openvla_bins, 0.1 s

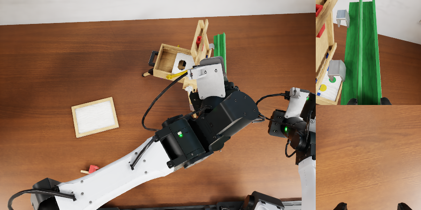R 355 38 762, 11 -21 97, 98 18 -7, 34. L 147 -62 613, 28 -68 68, 88 -9 -46, 16. Camera 896, 0 -37 -93

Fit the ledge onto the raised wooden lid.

128 128 128 128 128 128 92 130 129 135 128 126 131 0
